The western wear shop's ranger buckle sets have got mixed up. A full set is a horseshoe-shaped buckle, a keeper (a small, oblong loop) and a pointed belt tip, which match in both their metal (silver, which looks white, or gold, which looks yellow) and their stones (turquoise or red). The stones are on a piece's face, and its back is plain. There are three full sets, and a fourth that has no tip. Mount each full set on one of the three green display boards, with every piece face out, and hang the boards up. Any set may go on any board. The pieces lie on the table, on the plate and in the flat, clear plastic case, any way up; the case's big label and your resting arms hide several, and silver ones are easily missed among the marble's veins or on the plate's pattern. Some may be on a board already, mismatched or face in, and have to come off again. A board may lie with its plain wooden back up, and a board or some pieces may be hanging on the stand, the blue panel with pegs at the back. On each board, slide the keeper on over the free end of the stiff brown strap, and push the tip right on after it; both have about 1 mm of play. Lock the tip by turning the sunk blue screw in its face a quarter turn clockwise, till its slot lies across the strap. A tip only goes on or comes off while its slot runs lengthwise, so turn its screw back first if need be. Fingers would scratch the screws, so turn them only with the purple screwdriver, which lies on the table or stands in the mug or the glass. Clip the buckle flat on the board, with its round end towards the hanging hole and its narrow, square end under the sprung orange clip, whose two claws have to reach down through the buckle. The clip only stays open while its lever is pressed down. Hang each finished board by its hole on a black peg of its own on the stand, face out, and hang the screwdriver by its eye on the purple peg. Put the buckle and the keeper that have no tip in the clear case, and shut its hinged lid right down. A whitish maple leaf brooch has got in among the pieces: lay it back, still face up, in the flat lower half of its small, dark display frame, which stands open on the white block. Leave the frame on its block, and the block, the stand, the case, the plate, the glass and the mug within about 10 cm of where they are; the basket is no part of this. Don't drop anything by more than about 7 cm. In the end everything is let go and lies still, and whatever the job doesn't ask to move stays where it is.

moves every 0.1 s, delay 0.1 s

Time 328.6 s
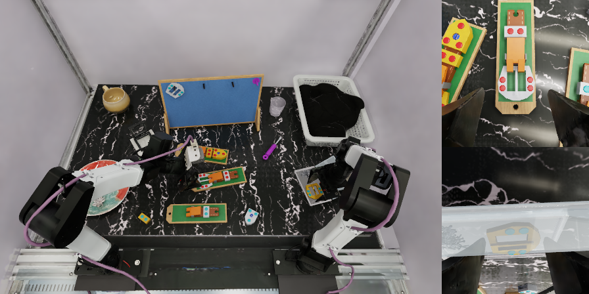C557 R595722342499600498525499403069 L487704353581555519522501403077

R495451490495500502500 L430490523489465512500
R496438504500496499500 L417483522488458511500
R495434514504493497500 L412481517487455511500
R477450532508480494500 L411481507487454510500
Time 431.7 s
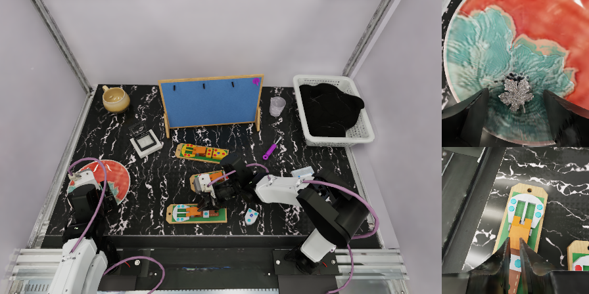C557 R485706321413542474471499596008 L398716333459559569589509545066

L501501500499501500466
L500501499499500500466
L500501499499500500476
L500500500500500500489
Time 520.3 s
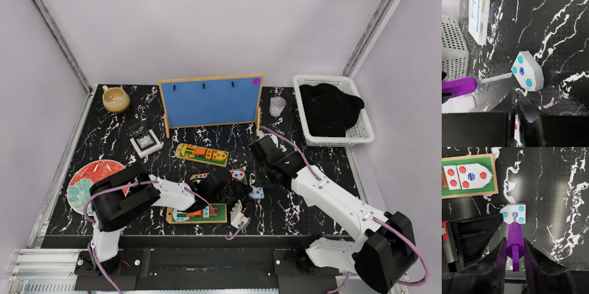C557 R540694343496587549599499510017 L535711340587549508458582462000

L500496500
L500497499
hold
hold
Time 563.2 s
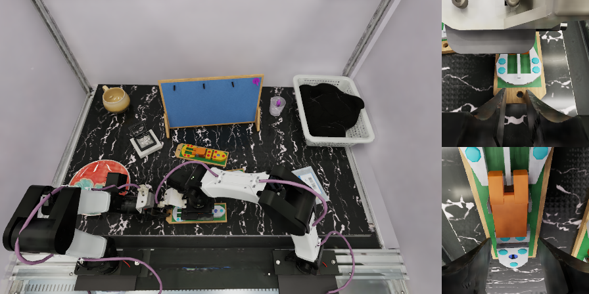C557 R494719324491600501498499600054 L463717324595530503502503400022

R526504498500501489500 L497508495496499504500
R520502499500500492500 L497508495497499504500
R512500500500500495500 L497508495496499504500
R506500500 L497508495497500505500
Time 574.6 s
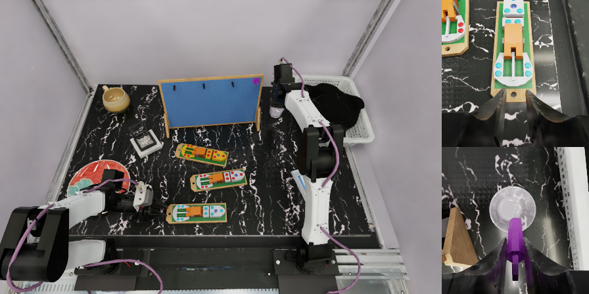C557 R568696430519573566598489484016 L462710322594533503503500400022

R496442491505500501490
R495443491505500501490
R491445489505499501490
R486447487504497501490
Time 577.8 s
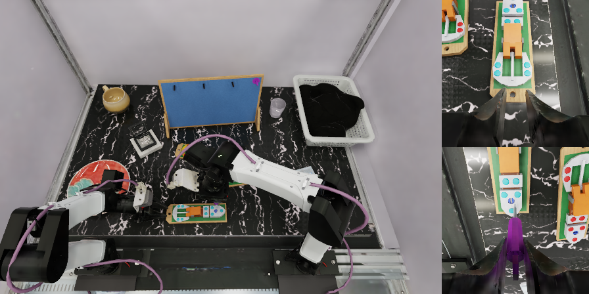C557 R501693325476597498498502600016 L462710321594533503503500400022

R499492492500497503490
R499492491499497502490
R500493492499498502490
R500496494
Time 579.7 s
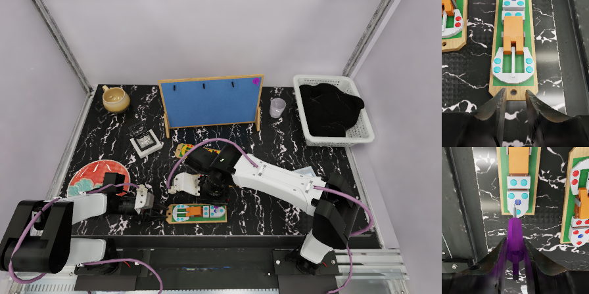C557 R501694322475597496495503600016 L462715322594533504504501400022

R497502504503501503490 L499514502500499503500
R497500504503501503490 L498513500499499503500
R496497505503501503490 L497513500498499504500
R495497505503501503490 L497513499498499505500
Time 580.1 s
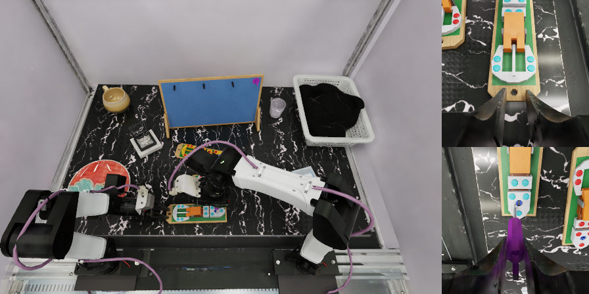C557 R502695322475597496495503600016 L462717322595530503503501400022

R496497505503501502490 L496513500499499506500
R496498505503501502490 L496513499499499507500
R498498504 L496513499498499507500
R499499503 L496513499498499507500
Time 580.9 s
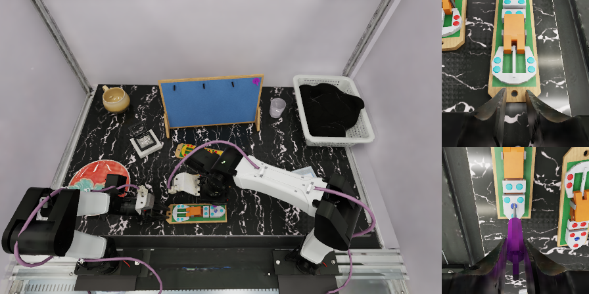C557 R500695323472596499495500600016 L463717322596529503503501400022

L496513499498499507500
L496513499498499507500
L496513499498499507500
L496513499498499507500
R500502499 L496513499498499507500
R501503499499500499490 L496513499498499507500
R501504499 L496513499498499507500
R500505500499500498490 L496513499498499507500
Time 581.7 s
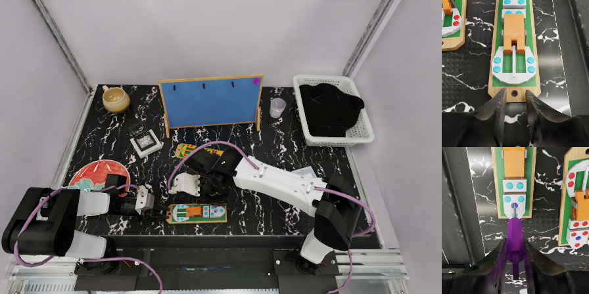C557 R501695323473596499496500600016 L463717322596529503503501400022

R500506500 L496513499498499507500
R499506500 L496513499498499507500
R500507501498500498490 L496513499498499507500
R500507501 L496513499498499507500
R500506501 L496513499498499507500
R500506501 L496513499498499507500
R500506501 L496513499498499507500
R500506501 L496513499498499507500
R500503500 L496513499498499507500
R500501499 L496513499498499507500
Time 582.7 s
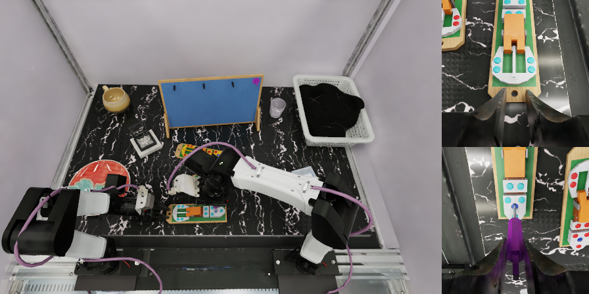C557 R501697323474597498496501600016 L463717322596529503503501400022

L496513499498499507500
L496513499498499507500
R500501499 L496513499498499507500
R501503498499499499490 L496513499498499507500
R504506500499501497490 L496513499498499507500
R507509501499503496490 L496513499498499507500
R507509502500515496490 L496513499498499507500
R507509502501527496490 L496513499498499507500
R508509503501542495490 L496513499498499507500
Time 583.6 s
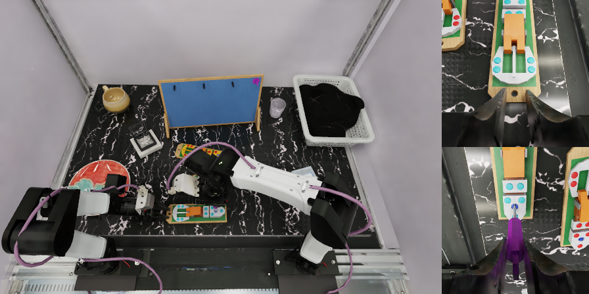C557 R501697323475597499500501600016 L463717322596529503503501400022

R510509503502552495490 L496513499498499507500
R512509503502559495490 L496513499498499507500
R513509502502562495490 L496513499498499507500
R515510500502563494490 L496513499498499507500
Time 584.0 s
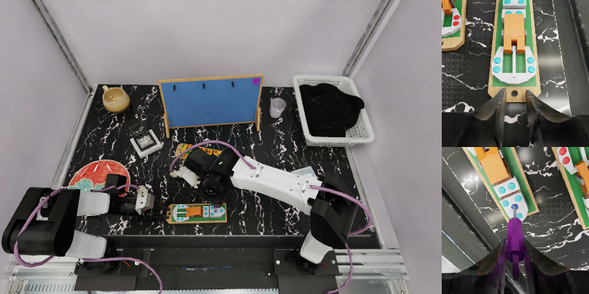C557 R501697324477597508543503590016 L463717322596529503503501400022

R516509499502564494490 L496513499498499507500
R516509498502564493490 L496513499498499507500
R517509497502564493490 L496513499498499507500
R516509496501564493490 L496513499498499507500
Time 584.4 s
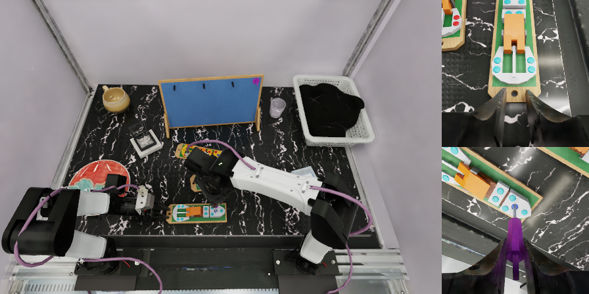C557 R502697325486597518585503552016 L463717322596529503503501400022

R514509496501563493490 L496513499498499507500
R510509497500553494490 L496513499498499507500
R507508498500543496490 L496513499498499507500
R507508497500528496490 L496513499498499507500
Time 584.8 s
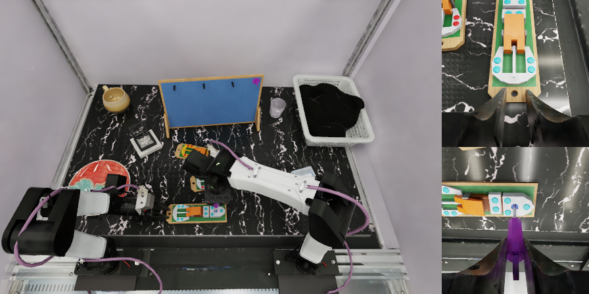C557 R503697325497597523600502501016 L463717322596529503503501400022

R508509497500517495490 L496513499498499507500
R507509497500509495490 L496513499498499507500
R507509497500505495490 L496513499498499507500
R507509497500503495490 L496513499498499507500
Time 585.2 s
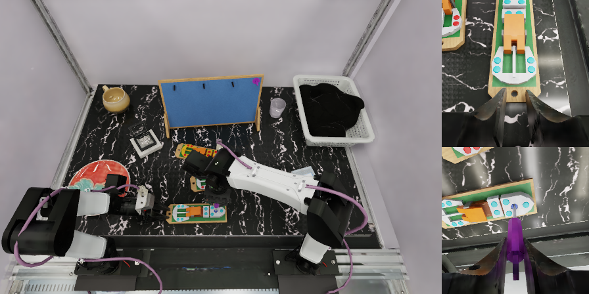C557 R503697324501597522599502484016 L463717322596529503503501400022

R506509497500503495490 L496513499498499507500
R506508497500502495490 L496513499498499507500
R506509497500502495490 L496513499498499507500
R505507498500500496490 L496513499498499507500
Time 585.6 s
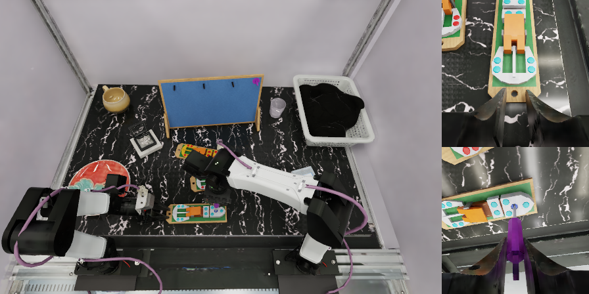C557 R503697324502597522598502483016 L463717322596529503503501400022

R504506498500499497490 L496513499498499507500
R503504499499496498490 L496513499498499507500
R502501499499492499490 L496513499498499507500
R503497499499490499490 L496513499498499507500
R504493499499489499490 L496513499498499507500
R504488499500491499490 L496513499498499507500
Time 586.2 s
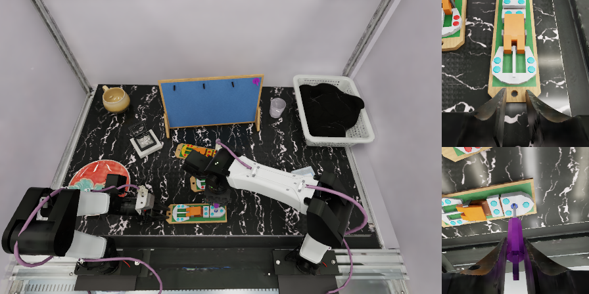C557 R503697324501598522599502488017 L463717322596529503503501400022

R503482499500492499490 L495513499498499507500
R501481502501495500490 L495513499498499507500
R501482503502496500490 L495513499498499507500
R503489503503497499490 L496512500499499506500
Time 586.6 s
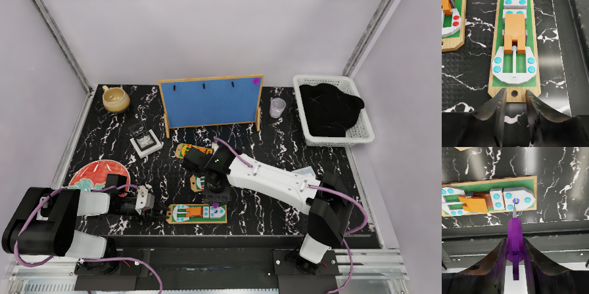C557 R502693323498598520600503494017 L463717322596529503503501400022

R505492503503498499490 L496511500499499506500
R505494503503498499490 L496512500499499506500
R504494504503499499490 L496512499498499506500
R504494504503499499490 L496512499498499506500
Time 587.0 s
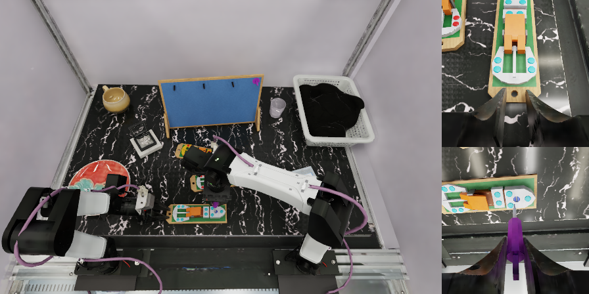C557 R502693323498598520600503496017 L463717322596529503503501400022

R504494504503499499490 L496512499498499506500
R503494504503499499490 L496512499498499506500
R502494504503500500490 L496512499498499506500
R502495504 L496512499498499506500
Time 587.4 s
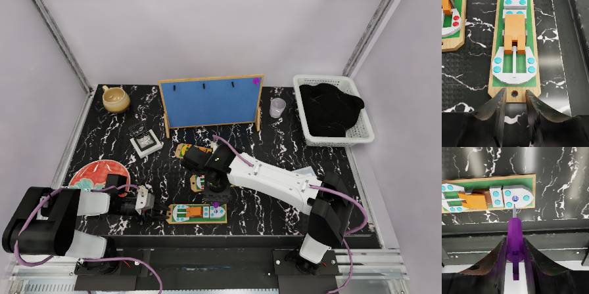C557 R502692323499598520600502497017 L463717322596529503503501400022

R502497503 L495512499498499506500
R502497503 L495512499498499506500
R501497502 L495512499498499506500
R501497501 L495512500499499507500
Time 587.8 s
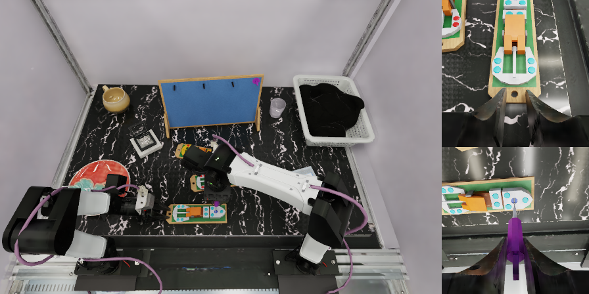C557 R503692324499598521600502497017 L463717322596529503503501400022

L495512500499499507500
L495512500499498507500
L495512500499498507500
L495512500499499507500
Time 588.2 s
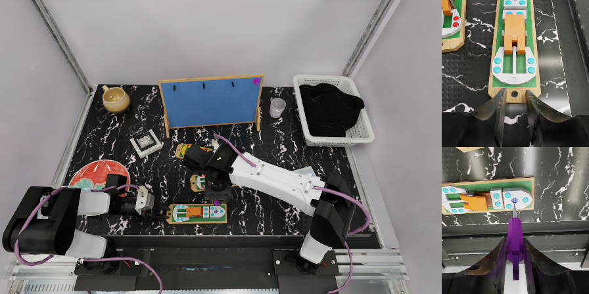C557 R503691324498597522600503497017 L463717322596529503503501400022

L495512499498499507500
L495512499498499507500
L495512500499499507500
L495512500499499507500
L495512500499499507500
L495512500499499507500
L495512500499499507500
L495512500499499507500
R494496501500500502490 L497507497497499504500
R489490502500499505490 L498503493495500502500
R469484519504495519490 L499491494496500501500
R449478536508491533490 L499481495497500501500
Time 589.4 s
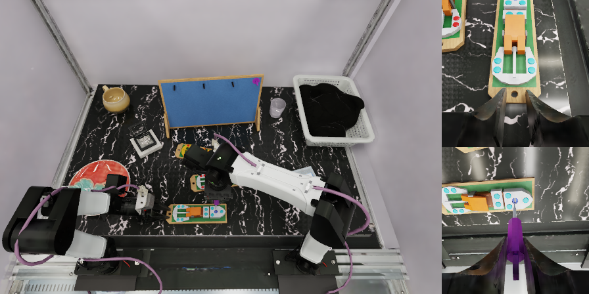C557 R502690325497597523600504497017 L463717322596529503503500400022

R441474552515486542490 L499478505495497503500
R440471558521481546490 L500477518495494504500
R449467558529477545490 L502482528488489504500
R454460559536475544490 L503485532482485504500
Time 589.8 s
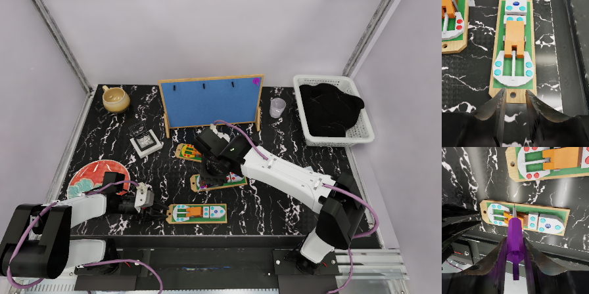C557 R492686339466588532594534505017 L462712322594533504506497400022

R466450557544474541490 L507483537476479502513
R474440555550474539490 L510478545473475500513
R486433546556475535490 L514471548471471496510
R495428538560476532490 L516465551470469492500
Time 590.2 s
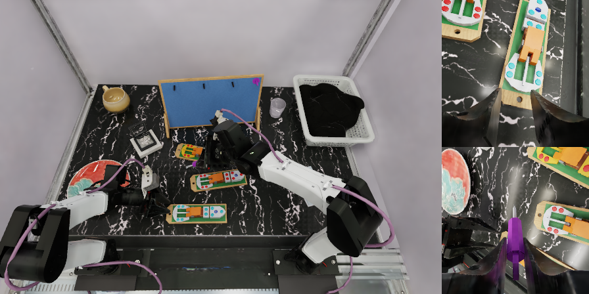C557 R488681355435560547576555534017 L464710328591539511524471407034

R505428526564478526490 L520459551469467487500
R512427517566481522490 L523453551468467483500
R517435506564484517490 L526444552468467477500
R521443497561487513490 L527436552468467473500
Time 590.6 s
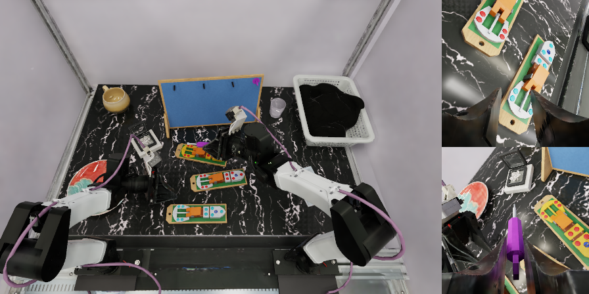C557 R494671365420521556559544568017 L469704337589538524544440433034

R519460493548491507490 L527427551469469467500
R516474491537494503490 L527419548470471463500
R507476492526495502490 L526411545469474458500
R501479492519495502490 L524404543469477454500
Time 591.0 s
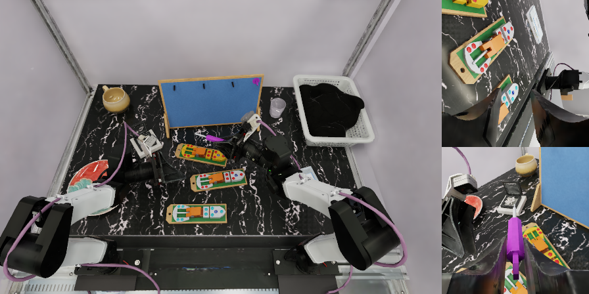C557 R501666365417498555554519582017 L476690347588528539539412475034

R497480494514495503490 L524410539471482455500
R497483494511495503490 L524417536474486458500
R497486494509496502490 L525440529483492470500
R498489494507496502490 L525456524491496480500
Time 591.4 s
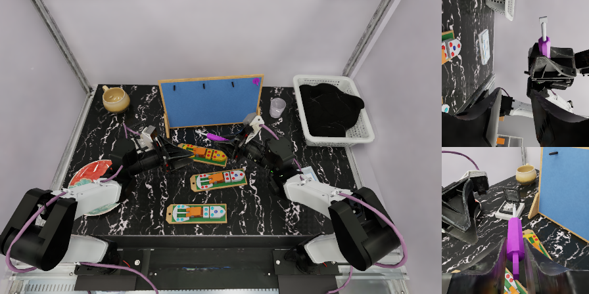C557 R501663365416493554553512584017 L484673355587512547507401513034

R498491495506497502490 L516467518499497488500
R498493496504498502490 L508472514504497492500
R499494498503499501490 L502473510507497494500
R499497500 L501473509509498495500
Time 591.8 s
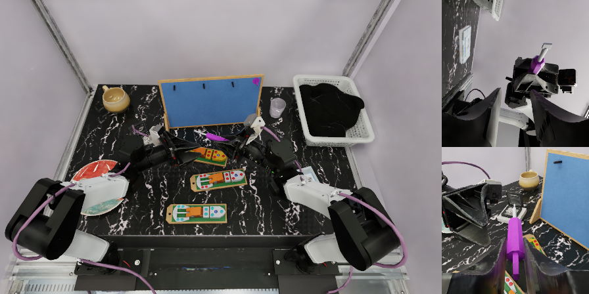C557 R501661364415489551550509586017 L489670358587510548498403525034

L501474509510498495500
L502474508510498495500
L501476507510498496500
L501483505507499497500
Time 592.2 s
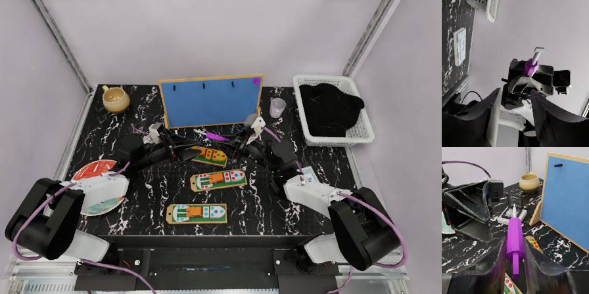C557 R501661364414488550550508586017 L489666359587507549495403522034

L501491502504500498500
L500497500
hold
L500503500
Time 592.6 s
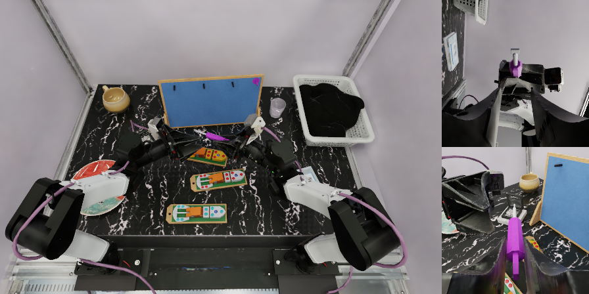C557 R501661364414488550550508586017 L490662360587501550492402516034

L500504499
L500504499
L500503499
L500502499
L500502499
L500503499
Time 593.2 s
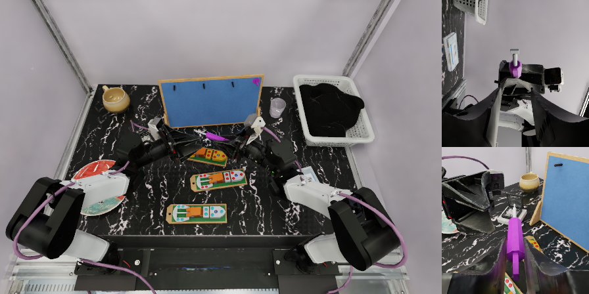C557 R501661364414489550550508586017 L490662361587501550492402516034

L500502499
L500502499
L500503499
L500502500
L500502500
L500502500
L500502500
L506501502500501499500
L513500504500503498500
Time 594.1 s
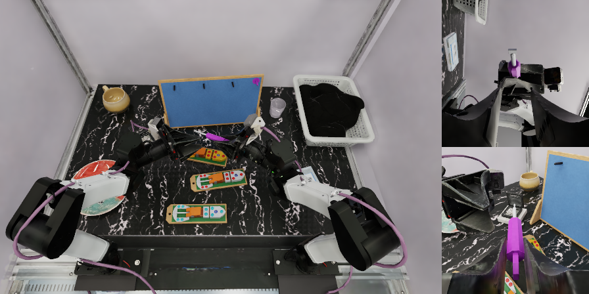C557 R501661364414489550550508586017 L490663361587502550492402516034

L517500506500503498500
L519494507501503497500
L512486506504502497500
L507484505505501497500
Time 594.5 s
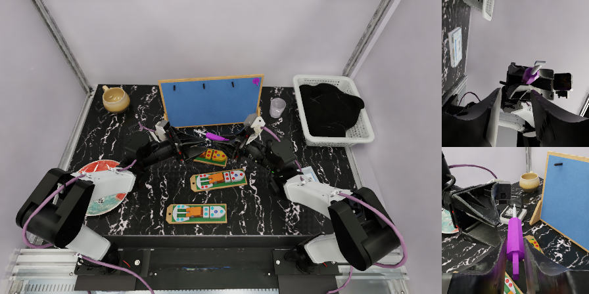C557 R501661364414489550550508586017 L494667361588505546494403523034

L502485504505500497500
L501487503505500497500
L501488502505500497500
L501488502505500498500
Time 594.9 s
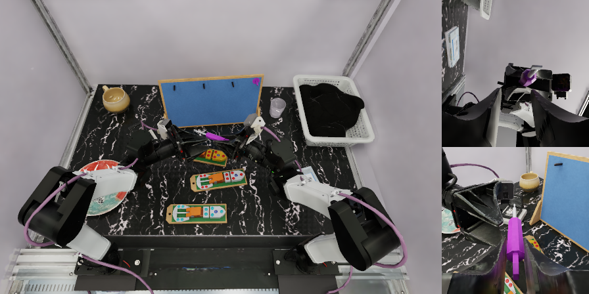C557 R501661364414489550550508586017 L495666362589504546493403522034

L501489502504500498500
L501491502503500499500
L500495500
hold
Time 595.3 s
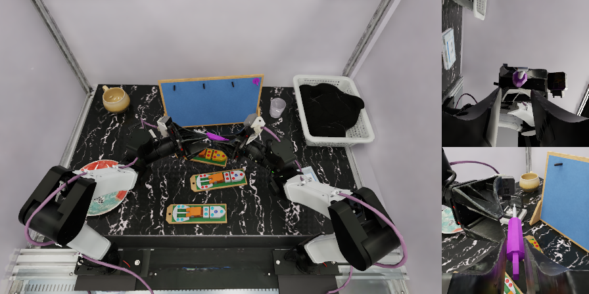C557 R501661364414489550550508586017 L495663363589501546491402519034

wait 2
L500501500
L501501500500499500500
L502501501
L503500502
L504500503
L505500504
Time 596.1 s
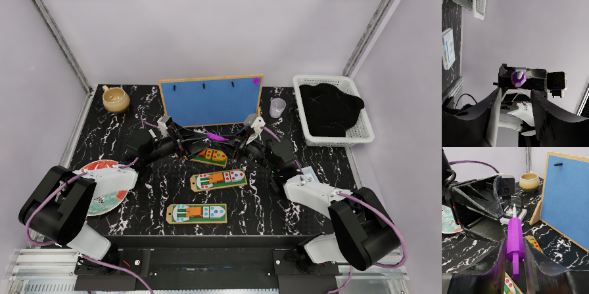C557 R501661364414489550550508586017 L496663362589501546491402518034

L506501505
L507502506
L509504507
L510503508
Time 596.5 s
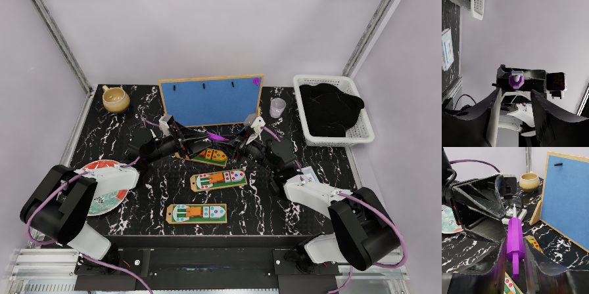C557 R501661364414489550550508586017 L497662363589500546491402518034

L509503507
L507503506
L504503505
L503504505
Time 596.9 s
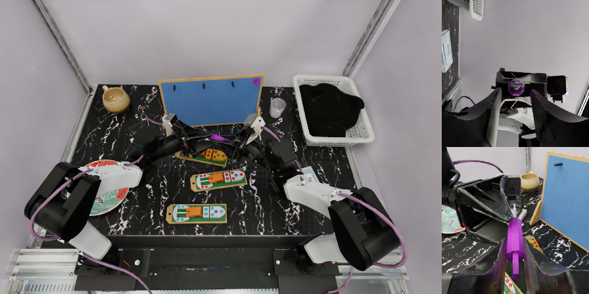C557 R501661364414489550550508586017 L500662364589500546491402517034

L502504504
L502504504
L502504503
L502504503
L502504503
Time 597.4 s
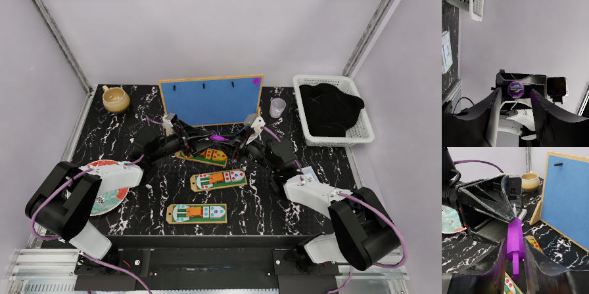C557 R501661364414489550550508586017 L500662365589500546491402517034

L501503502
hold
hold
hold
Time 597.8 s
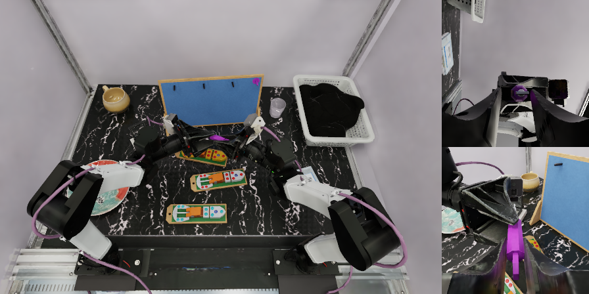C557 R501661364414489550550508586017 L500663365588501547491402518034

hold
L500500499501501500473
L500500500501501500473
L500500499500501500481
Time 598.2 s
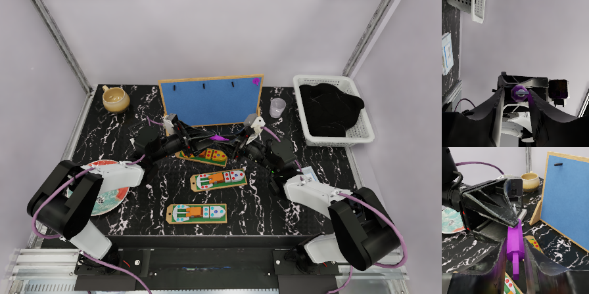C557 R501661364414489550550508586017 L500663365588500547491402518022

L500501499500501500492
L500501499500500500492
L500501500500500500491
hold
hold
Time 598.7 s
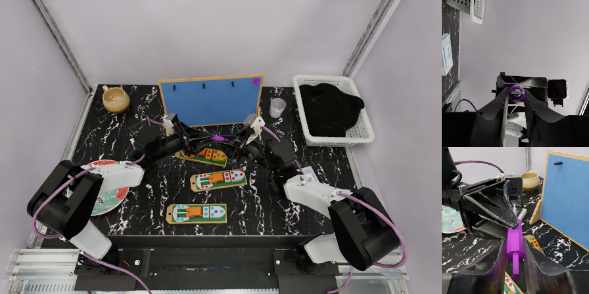C557 R501661364414489550550508586017 L500663365588500547491402518017

hold
hold
R500499500500500500514
R500499500500500500514
R500499500500500500512
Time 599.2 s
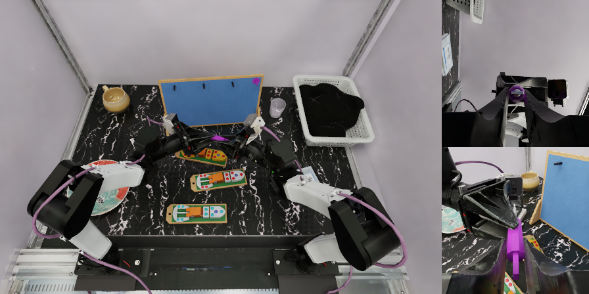C557 R501661364414489551550508586023 L500663366588500547491402518017

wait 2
L500498499
L500498499
R500501498
R499501498500499500500 L499498499
R510503490500498500500
R520505483
R531507479
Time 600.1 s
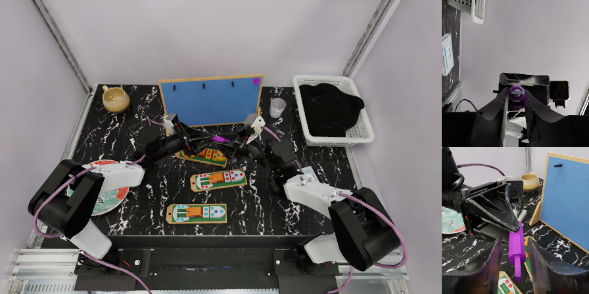C557 R501660363414488550550507587029 L500664366588500547491402518017

R537511478498501500500
R525512485497500500500
R512514488496499499500
R502515493495498499500
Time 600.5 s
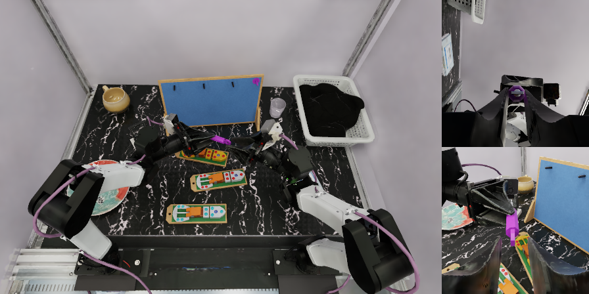C557 R511658359416485552552504586029 L500664366588500547491402518017

R501517495494498499500
R501517495494499499500
R501517496494499499500
R502515497495499499500
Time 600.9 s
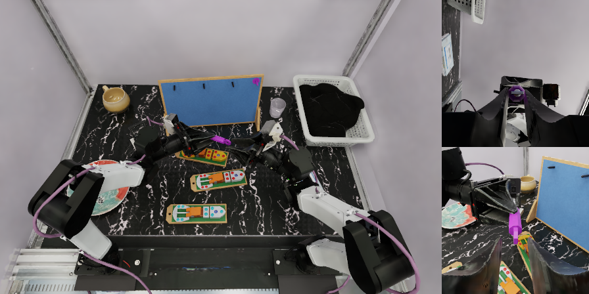C557 R511659358415486551550505586029 L500663366588500547491402518017

R501509499497500499500
R501506500
R500504500
R500503500
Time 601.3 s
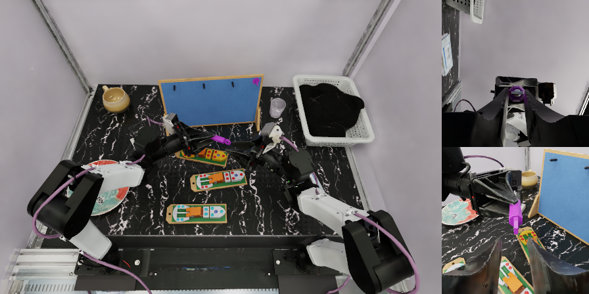C557 R512661357415488550550507586029 L500663365588500547491402517017

R500502501
R500502501
hold
hold
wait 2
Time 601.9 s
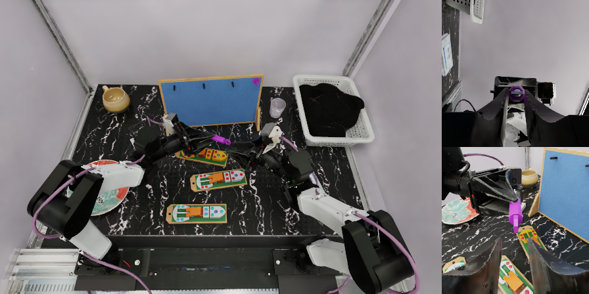C557 R512662357415488551550508586029 L500663365588500547491402517017

hold
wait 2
R505511509490507499506 L500501511500490500490
R510523518480515498506 L499501522499479500490
R520533525468527497505 L498501528499466500490
